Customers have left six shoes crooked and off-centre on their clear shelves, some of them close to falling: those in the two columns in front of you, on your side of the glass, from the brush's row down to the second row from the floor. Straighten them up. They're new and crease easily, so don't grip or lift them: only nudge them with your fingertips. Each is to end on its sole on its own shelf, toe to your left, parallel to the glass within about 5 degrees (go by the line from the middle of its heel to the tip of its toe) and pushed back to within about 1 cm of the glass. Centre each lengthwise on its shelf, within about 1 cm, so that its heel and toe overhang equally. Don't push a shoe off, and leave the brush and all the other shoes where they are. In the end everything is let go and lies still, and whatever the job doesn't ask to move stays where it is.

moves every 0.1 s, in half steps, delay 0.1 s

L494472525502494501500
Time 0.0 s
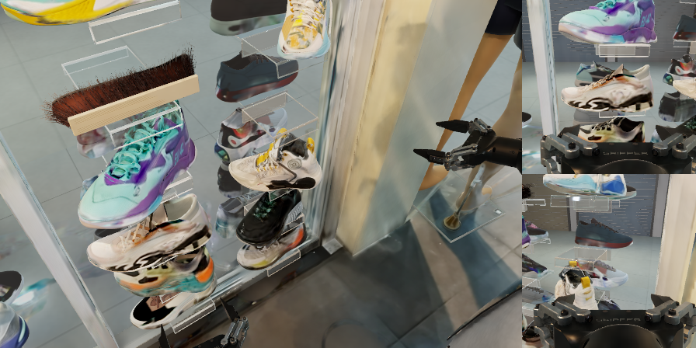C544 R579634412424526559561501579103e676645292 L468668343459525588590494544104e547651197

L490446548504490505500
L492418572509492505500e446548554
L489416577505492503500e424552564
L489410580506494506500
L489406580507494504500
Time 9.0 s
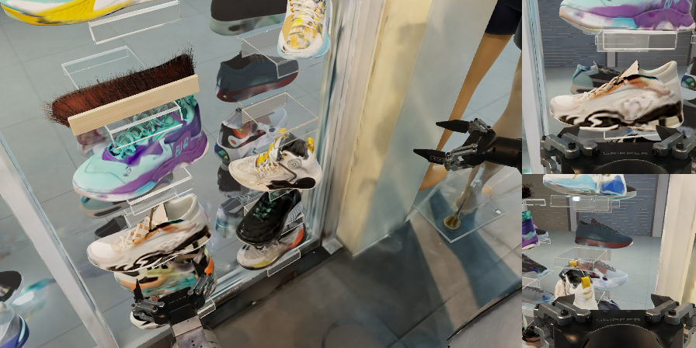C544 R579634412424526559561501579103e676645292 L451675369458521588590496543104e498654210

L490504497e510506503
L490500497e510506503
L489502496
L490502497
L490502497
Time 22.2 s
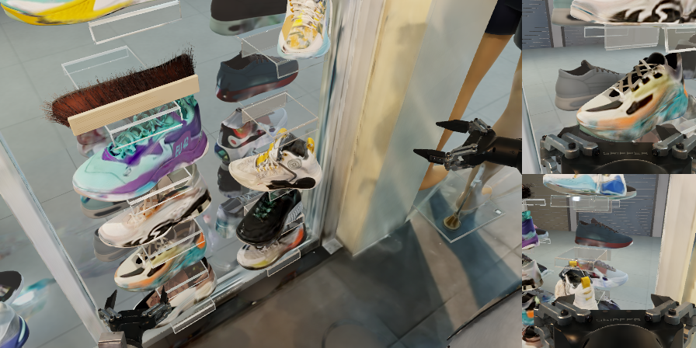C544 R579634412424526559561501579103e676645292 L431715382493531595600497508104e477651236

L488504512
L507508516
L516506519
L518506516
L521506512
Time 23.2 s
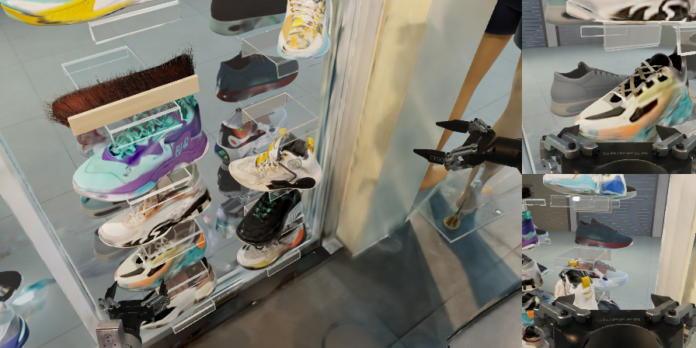C544 R579634412424526559561501579103e676645292 L431715387494532595600497508104e476652242

L526504511
L521504508
L517506503
L517506503
L517506503
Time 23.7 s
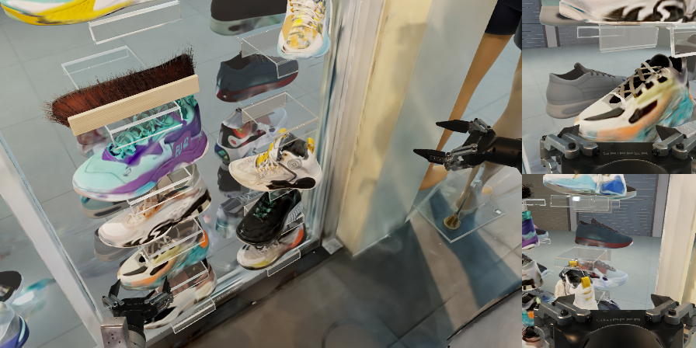C544 R579634412424526559561501579103e676645292 L432715388494531595600497507104e477652242

L512506503
L509506501
L507504500
L507504500
L505504499
L503504499
L503504499
L503502499
hold
L503504499
L503504499
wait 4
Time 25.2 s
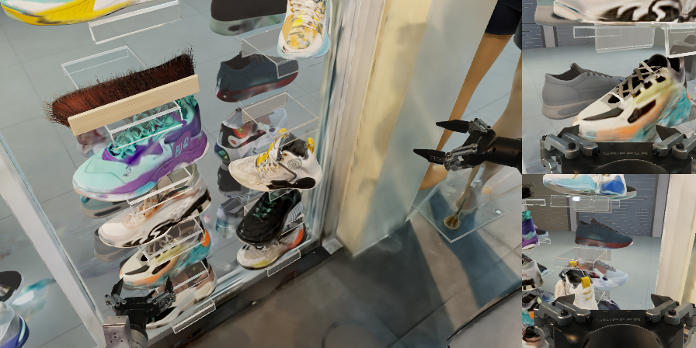C544 R579634412424526559561501579103e676645292 L434715389495531595600497507104e477652242

L508504502
L513504506
L514504508
L511504504
L506504501
L503504499
L503504499
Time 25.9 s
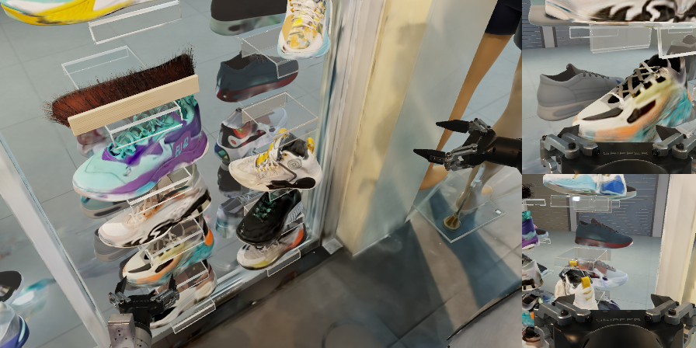C544 R579634412424526559561501579103e677645292 L436715390495531595600497506104e477653243

L501504498
L501504498
L503504499
L501504498
L501504498
L501504498
L501504498
L501504498
L501504498
R484526500500502500500 L496504495
R467550497500504500500 L492504490500496500500
R462554493e508490495 L488504488
R463552496499502502500e516488505 L489504479500494500500
R463564496 L489502472500494500500
R457568493497502501500 L487500467500494500500
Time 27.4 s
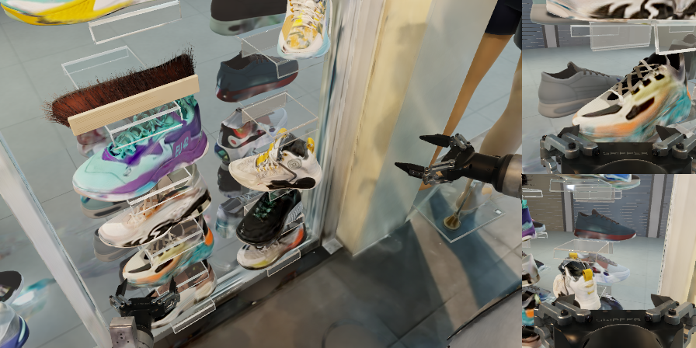C544 R572645412425525562564500577103e677645292 L436716388494531595600497508104e478653241

R473540498 L480490479502494501500
R471538499e498504511 L483480471503494502500
R464550502e495508516 L492476455503494502500
R457566498498502499500 L498480441503494502500
R473542498 L492480463503494502500
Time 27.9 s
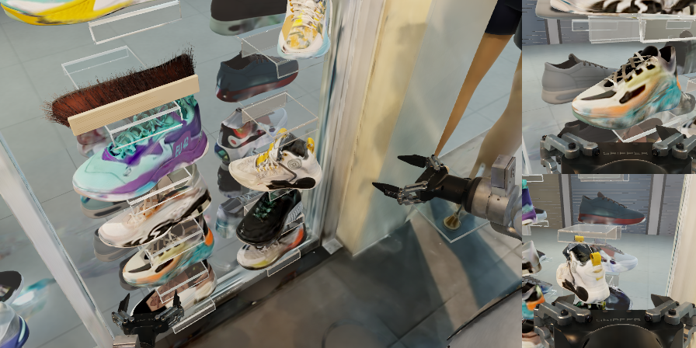C544 R562660412427526563565501576103e674648294 L439717378492532594599496510104e479651230

R472538497 L496470465503494502500
R466548503 L499454455505494503500
R458564500499502502500 L503452441503494502500
R474542501 L498464464503496502500
R471542499 L499454471505496503500e506484459
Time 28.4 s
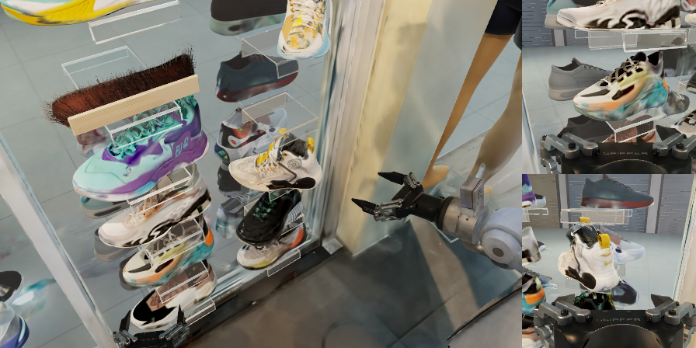C544 R555670411427525564566501575103e669652295 L443712368490531594599496512104e480647218

R464550502 L499440467505492503500e508476449
R456564499497502501500 L502434457503492502500
R474542501 L498450476503496502500
R472540500 L499446483505496503500
R466550503502502501500 L498434480505494503500
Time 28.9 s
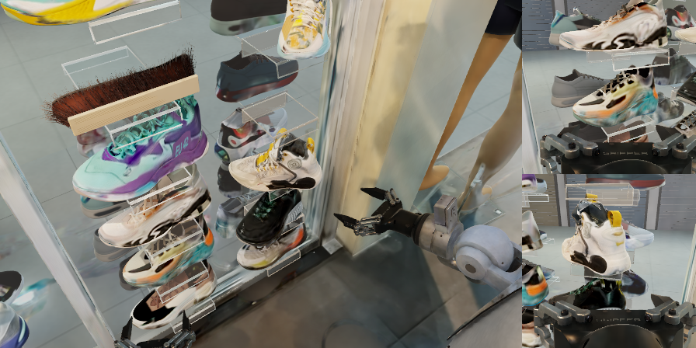C544 R547682411428525564567502574103e662657296 L447703360487530595599496514104e481641207

R456566499 L504424474505494503500
R472544500 L498444485503494502500
R473540502500502500500 L499442490503496502500
R465548504e480514525 L498428487505494503500
R454564498497502501500e476516532 L501416487505494503500
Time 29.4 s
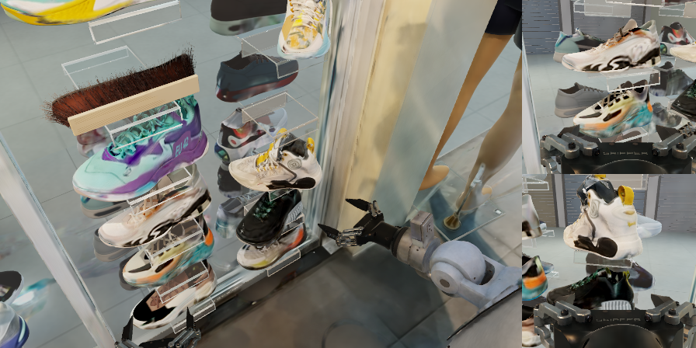C544 R539693412429524566568502573103e655661298 L451690355484528595598496518104e480634199

R472544500 L500444493
R472542500 L498442496505496503500e503482483
R463550503500502500500 L497430493505494503500e503476479
R455564501 L502414492505494503500
R472542500500502500500e488506532 L498438496502496504500
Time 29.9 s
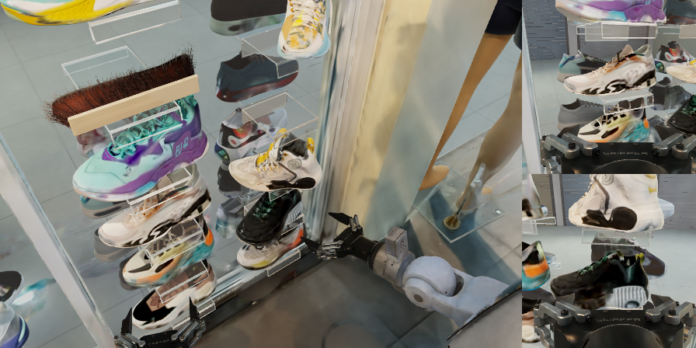C544 R530706412430525567569502572103e648665303 L454676353481526595598495521104e480628193

R474542505e488506539 L500440500503496502500
R461550507501502498500 L498428499505494503500
R455556505 L502418501507494504500
R470540503500502500500 L500440500503496502500
R491518504e500500531 L497450501503496502500
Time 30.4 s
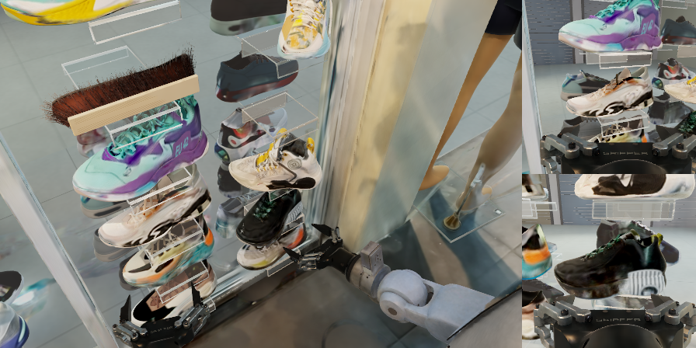C544 R521717413431524568571502571103e641667309 L456663352478525594597496524104e479621190

R497506501e517494534 L495450501504494505500e506498494
L496452502505496503500e506500494
L493458503505496503500
L490464501503496502500
Re511496521 L492468502
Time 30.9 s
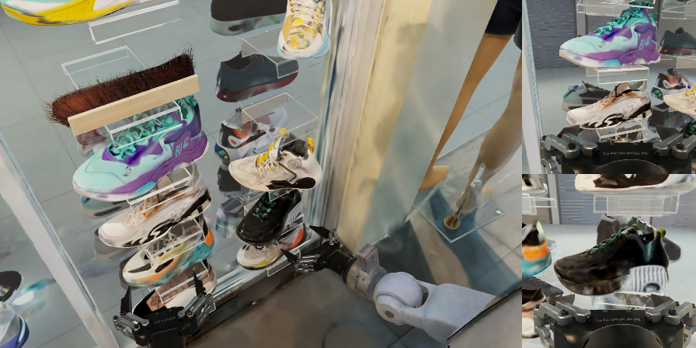C544 R520718413431524569571502570103e641667313 L458655352476523594597496526104e480620189

Re513494524 L492470502
L490472501502496504500
L490472501502496504500
L492472502
L492476502
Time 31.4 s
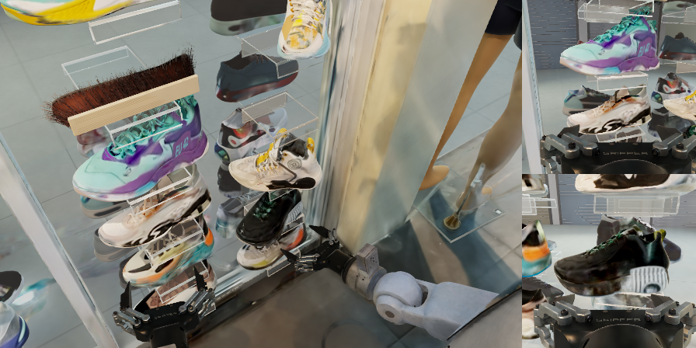C544 R520718413431524569571502570103e642667315 L458651352475523594596496527104e480619188

Re508496514 L490482501
Re508496514 L487488502
L487488502
L487488502
L487488502
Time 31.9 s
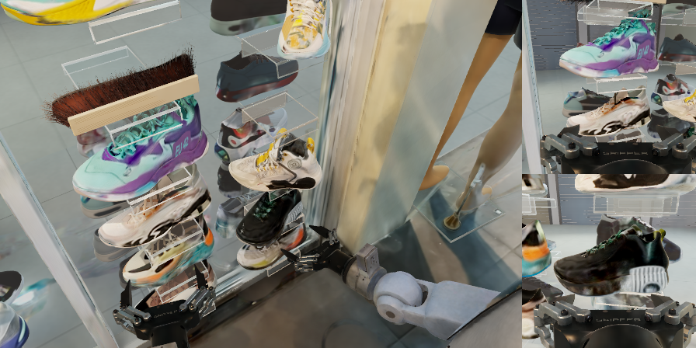C544 R520718413431524569571502570103e643666317 L458650352475523594596496527104e480619188

L490490501
L495494501
L497496501
hold
hold
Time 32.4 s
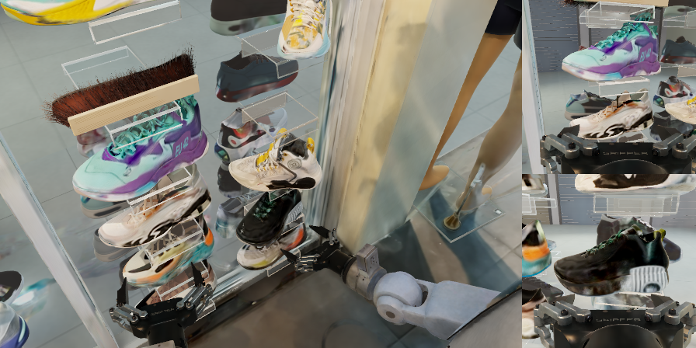C544 R520718413431524569571502570103e643666318 L457649352474522594596497527104e479619188

hold
R490500520
R479500539
R474498543
R477502535498502499500
R475504529498508499500
R472500527500514500500e458506519
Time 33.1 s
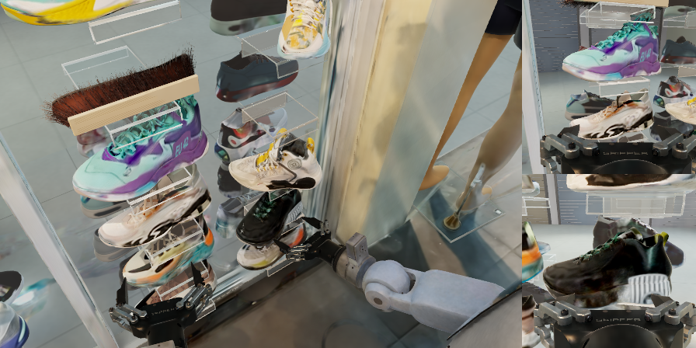C544 R515718421432524569572502569103e637667322 L457649352474522594596497527104e479619188

R476502525500512500500e466502526
R481502524500506500500
R488502523500506500500
R494500513
R498502511e501494522
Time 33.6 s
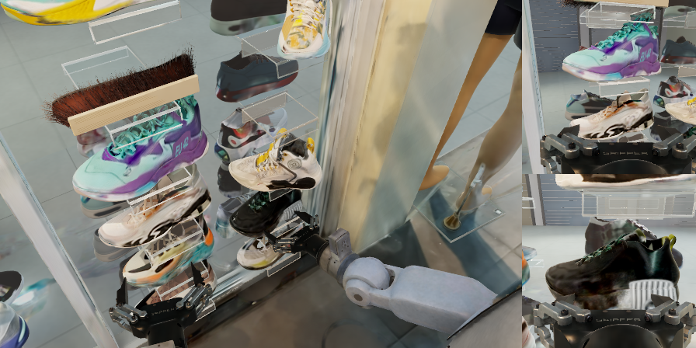C544 R510718427438524575577502563103e629668327 L457649352474522594596497527104e479619188

R498502515e504492528
R497500517
R497500517
R498502515
R499502513
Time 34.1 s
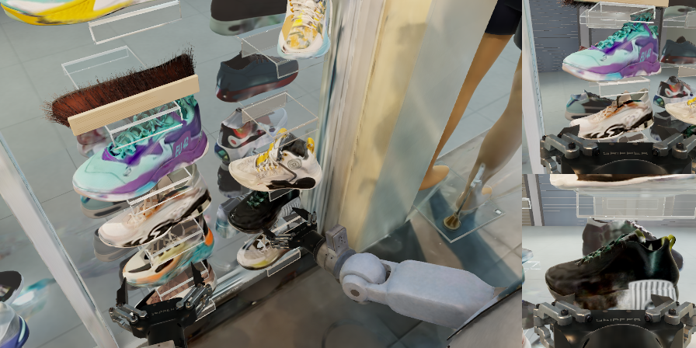C544 R509718430438524575577502564103e629667331 L457649352474522594596497527104e479619188

R500502507e504494516
R502502504e505496515
hold
hold
hold
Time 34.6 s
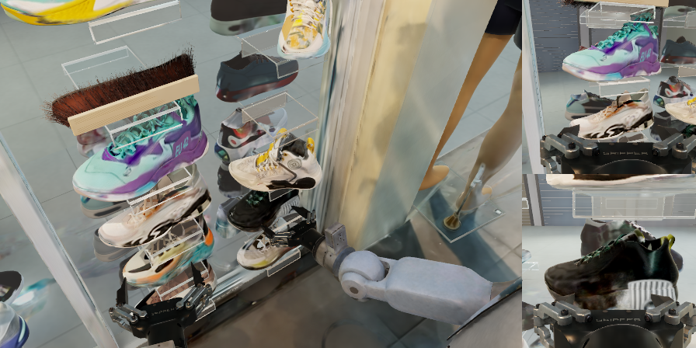C544 R509718431438524575577502563103e628667332 L457649352474522594596497527104e479619188

R502500485495514497500
R505498468490526494500
R488496453489530496500
R477494456489530496500
R466494463488530497500e428504492
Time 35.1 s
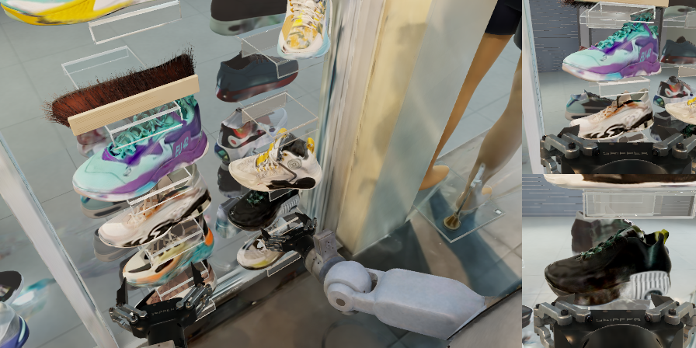C544 R509718426455531583588502547104e621668327 L457649352474522594596497527104e479619188

R464494471488532497500e420496508
R456490480495530497500
R450494482497528501500
R457500493498530499500e403446614
R457492509504530498500e377390681
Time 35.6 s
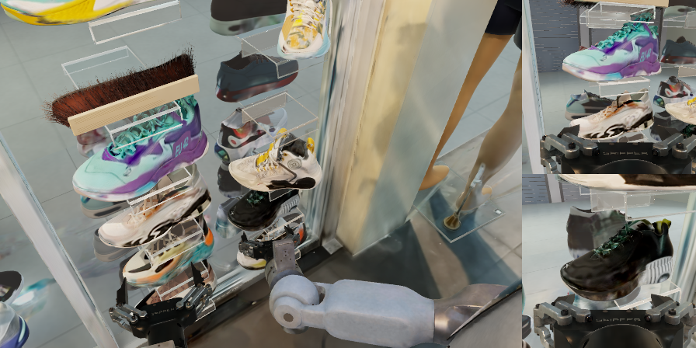C544 R501718419482540590598504518104e599665331 L457649352474522594596497527104e479619188

R458480526507516497500
R476478544510510495500e417390618
R491476546512502496500e460438558
R501486529509500496500
R513504513
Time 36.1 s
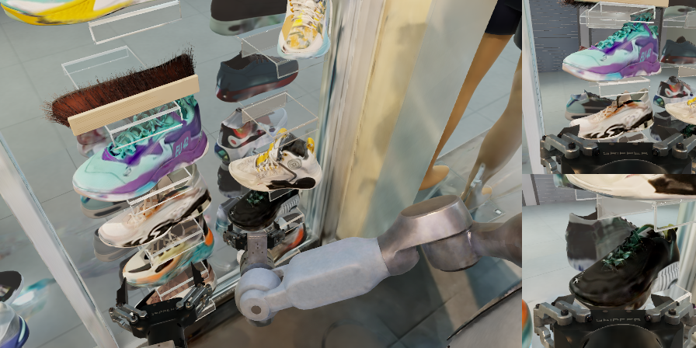C544 R495716425492538592600503507104e581645359 L457649352474522594596497527104e479619188

R514504511
R515504509
R517504510
R516506508
R516506508e520512498
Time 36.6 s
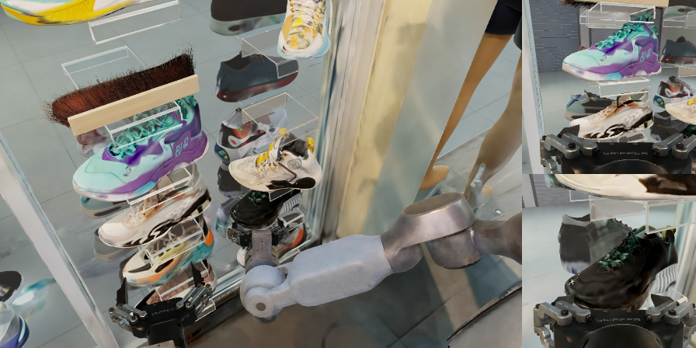C544 R498716427492537593600503507104e582645360 L457649352474522594596497527104e479619188

R516506508e520512498
R516508505
R511508502
R507508500
R507506497
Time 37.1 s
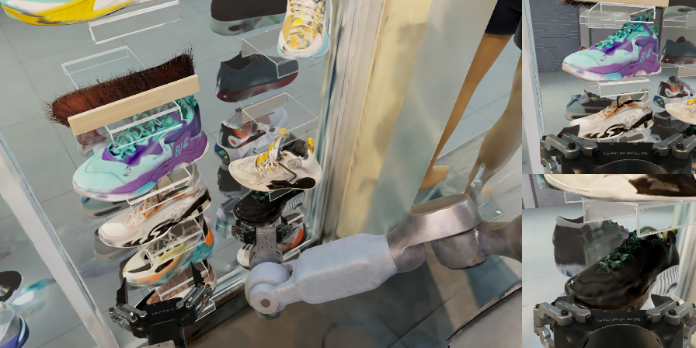C544 R500716429492537593600503507104e585646360 L457649352474522594596497527104e479619188

R507506497
R505508499
R505506499
R504506498
R504504498
R503504499
hold
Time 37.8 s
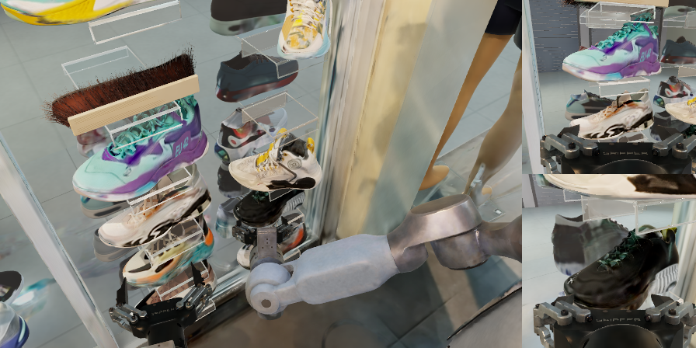C544 R500716429492537593600503507104e585646360 L457649352474522594596497527104e479619188

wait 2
R494500494498498499500
R487500487498496499500
R488500474500494500500
R489496463502492501500
R496488444502486504500
R504482432504484505500e557524499
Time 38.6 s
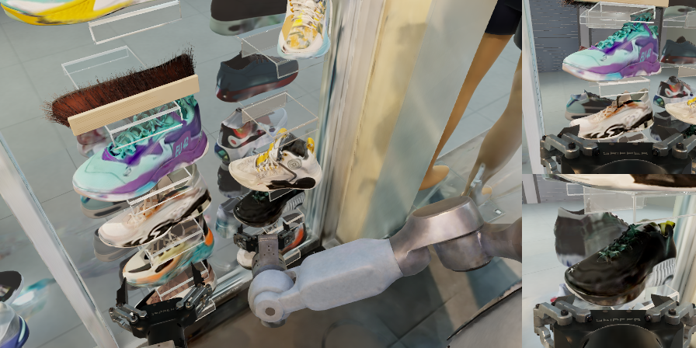C544 R501718424490538592599501510104e588647360 L457649352474522594596497527104e479619188

R499486443502486504500e547526491
R505472438502480504500
R514442434509472505500
R519430434508468507500e608506518
R512420442506466506500e613504510
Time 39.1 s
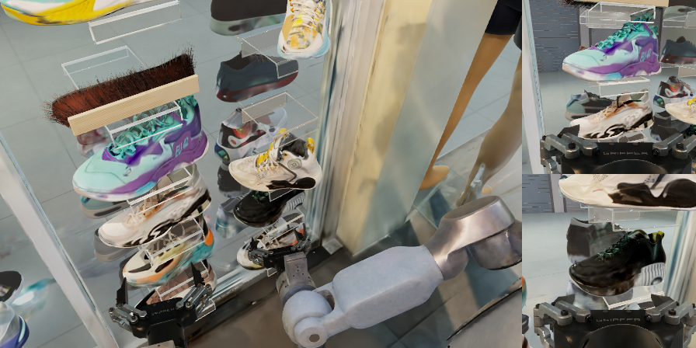C544 R508711410475532591596500526104e606650364 L457649352474522594596497527104e479619188

R514412464505468508500
R510404476507466509500
R506400487508466510500e603466520
R502398492508466510500e602464513
R505412499507468511500
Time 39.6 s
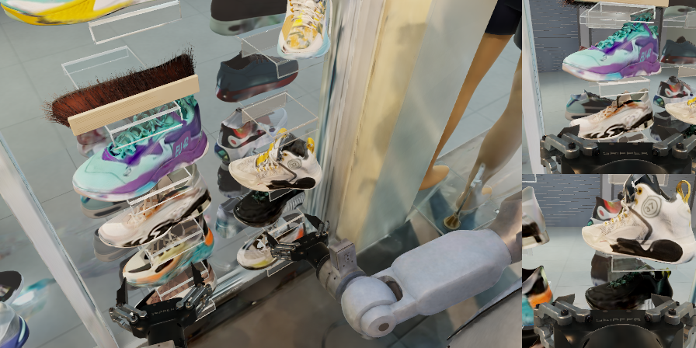C544 R513691405449525582585500552104e632645369 L457649352474522594596497527104e479619188

R500418504508468510500
R495444504506480506500
R490470497501494505500
R486484489e498506496
R488486493
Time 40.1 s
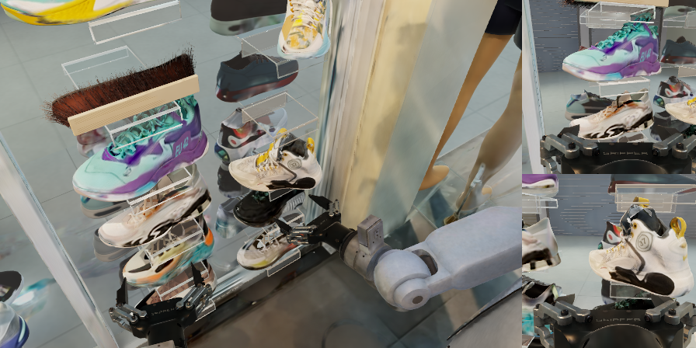C544 R516680407436521574576501565104e646636372 L457649352474522594596497527104e479619188

R490488494
R488488493
R491490495
R495492497
R497494501
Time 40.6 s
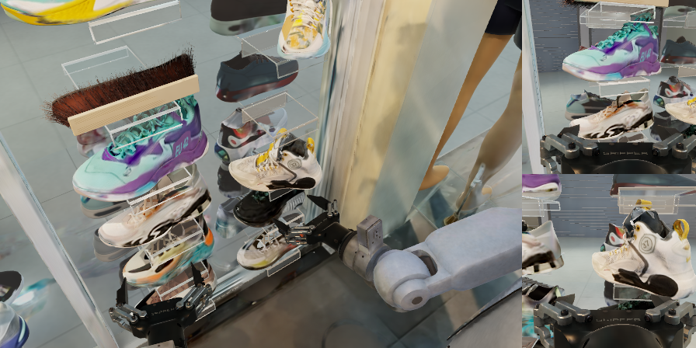C544 R514679406436520574576502565104e646636372 L457649352474522594596497527104e479619188

R497498501
hold
hold
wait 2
R495500523
R491498546
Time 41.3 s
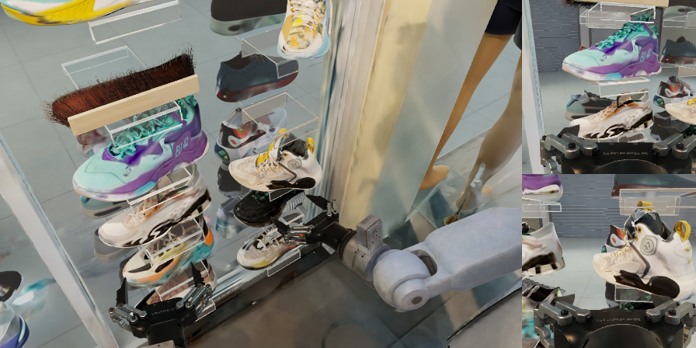C544 R514679406435520573575503566104e645636372 L457649352474522594596497527104e479619188

R498496555
R502498550
R508502545
R515500544503504499500
R516502547e509500496
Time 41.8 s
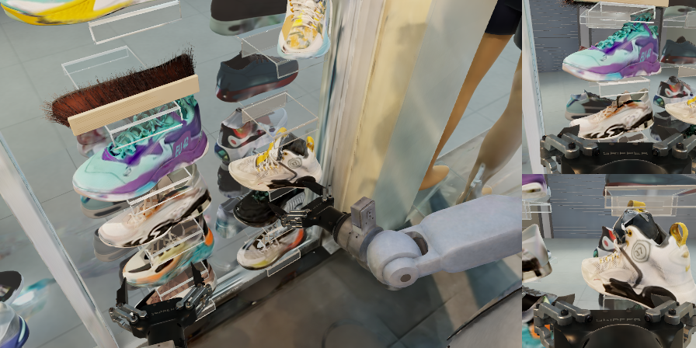C544 R513679417435520573575503566104e646634374 L457649352474522594596497527104e479619188

R513502548500504500500e508502495
R512504549498506499500
R508506545499506497500
R503504546
R499502548501504498500
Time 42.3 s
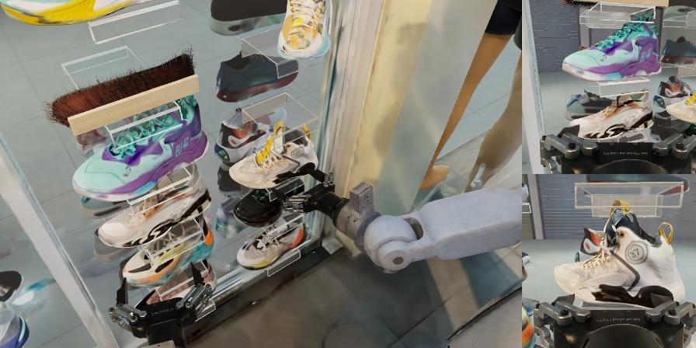C544 R515679428437520576577503563104e646633374 L457649352474522594596497527104e479619188

R496502545
R492502540
R496502530
R498502522e498506496
R501504514e499508495
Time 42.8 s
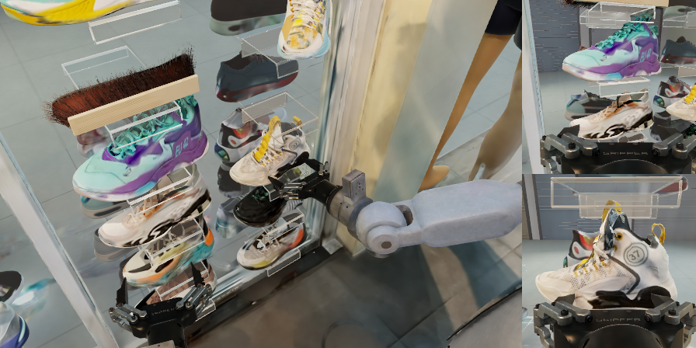C544 R513678436438519576578502563104e644633375 L457649352474522594596497527104e479619188

R502504508
R500504484500514500500
R497502463500528500500
R472506446497530501500
R458502446497530501500
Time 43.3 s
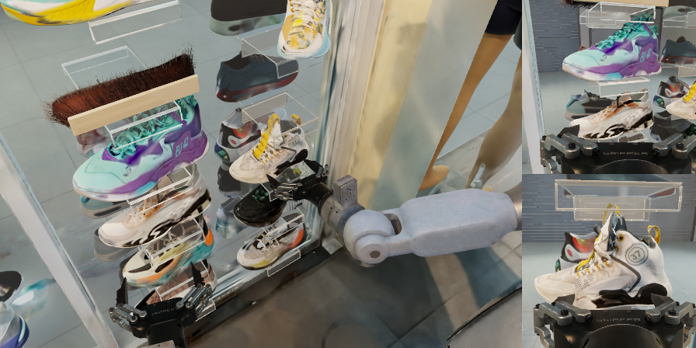C544 R512677434450518584586502551104e636639372 L457649352474522594596497527104e479619188

R450502458498532499500
R445504467498532499500e377564437
R444502485499532497500e373554428
R458512496497532498500
R477510503499522497500
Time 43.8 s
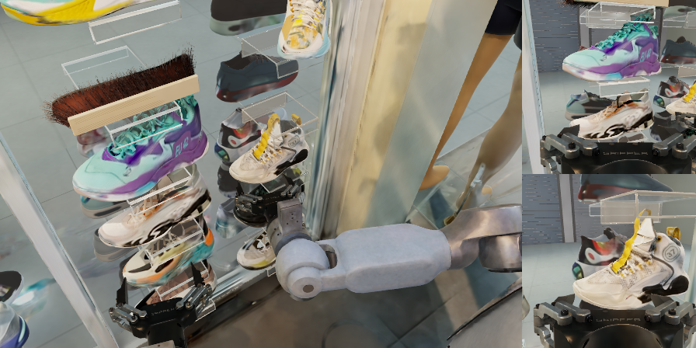C544 R498676425475519595597503525104e607652361 L457649352474522594596497527104e479619188

R484504516501512498500
R486504524500508500500e468508476
R490500517e480512474
R507510511
R516512512
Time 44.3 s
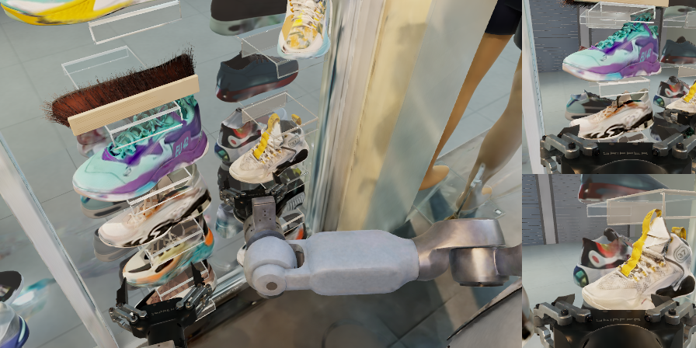C544 R494676428483519597599503516104e595654355 L457649352474522594596497527104e479619188

R514508508
R511506504
R511506504e511512486
R515508507e515514483
R516512505
